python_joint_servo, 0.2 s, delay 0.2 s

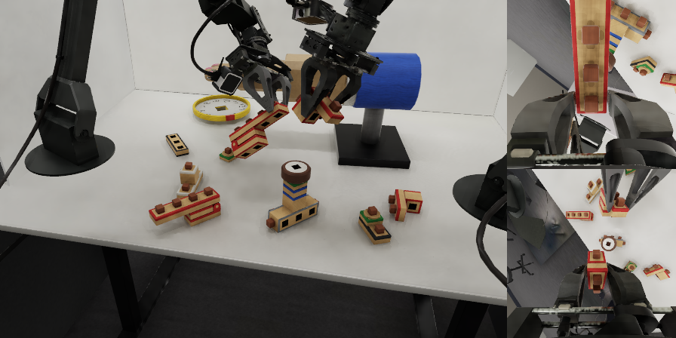R joints 45 -19 41 24 61 -15, 129 -51 241, -16 37 -91, 74 -57 -36, 30. L joints -25 23 12 -43 92 -78, 232 29 196, -70 -42 -58, 70 -54 -47, 31. Camera -451 -73 476, 84 17 -52, 20 -98 0
right.servo_j([0.780, -0.340, 0.710, 0.424, 1.072, -0.257])
right.gripper.move(0.030)
left.servo_j([-0.440, 0.408, 0.208, -0.744, 1.614, -1.366])
left.gripper.move(0.031)

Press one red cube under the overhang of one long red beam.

right.servo_j([0.742, -0.082, 0.713, 0.685, 0.798, -0.390])
right.gripper.move(0.000)
left.servo_j([-0.418, 0.457, 0.225, -0.818, 1.738, -1.249])
left.gripper.move(0.000)
